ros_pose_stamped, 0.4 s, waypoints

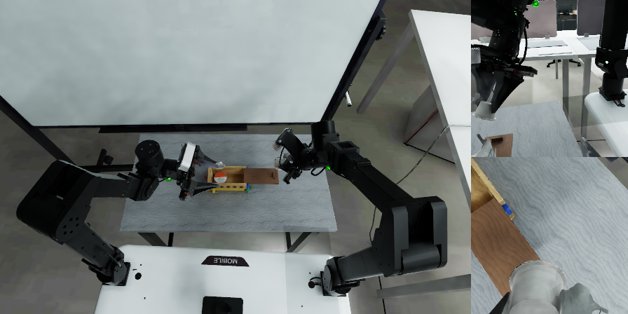R 331 -171 94, 33 48 -81, 82 -57 0, 30. L 239 31 169, -9 -100 0, -100 9 1, 58. Camera -86 -24 817, 51 1 -86, 4 -100 1
right_pose: {position: {x: 0.3314, y: -0.1709, z: 0.0942}, orientation: {x: -0.843, y: -0.443, z: -0.271, w: 0.142}}
right_gripper: {position: 0.0303}
left_pose: {position: {x: 0.2390, y: 0.0307, z: 0.1694}, orientation: {x: 0.478, y: -0.522, z: 0.474, w: 0.525}}
left_gripper: {position: 0.0579}

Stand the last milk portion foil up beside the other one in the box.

right_pose: {position: {x: 0.2912, y: -0.1166, z: 0.1280}, orientation: {x: -0.740, y: -0.423, z: -0.435, w: 0.291}}
right_gripper: {position: 0.0259}
left_pose: {position: {x: 0.2388, y: 0.0308, z: 0.1692}, orientation: {x: 0.478, y: -0.521, z: 0.474, w: 0.524}}
left_gripper: {position: 0.0588}
